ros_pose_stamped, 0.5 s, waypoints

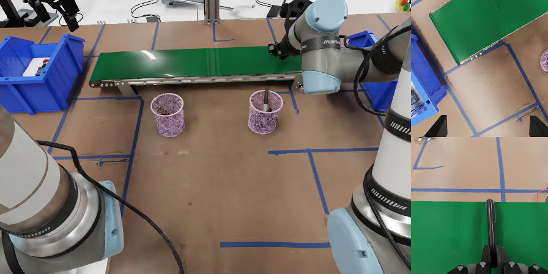R 617 -217 99, 65 2 -76, 3 -100 0, 10. L 477 360 293, 4 -3 -100, -49 -87 0, 89. Camera -123 23 614, 63 1 -78, -1 -100 -3
right_pose: {position: {x: 0.6169, y: -0.2172, z: 0.0991}, orientation: {x: -0.938, y: -0.015, z: -0.348, w: 0.006}}
right_gripper: {position: 0.0102}
left_pose: {position: {x: 0.4772, y: 0.3602, z: 0.2935}, orientation: {x: 0.967, y: -0.255, z: 0.024, w: 0.007}}
left_gripper: {position: 0.0886}

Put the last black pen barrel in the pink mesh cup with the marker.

right_pose: {position: {x: 0.5114, y: -0.1850, z: 0.2033}, orientation: {x: -0.993, y: -0.007, z: -0.117, w: 0.004}}
right_gripper: {position: 0.0000}
left_pose: {position: {x: 0.4772, y: 0.3602, z: 0.2936}, orientation: {x: 0.967, y: -0.254, z: 0.024, w: 0.007}}
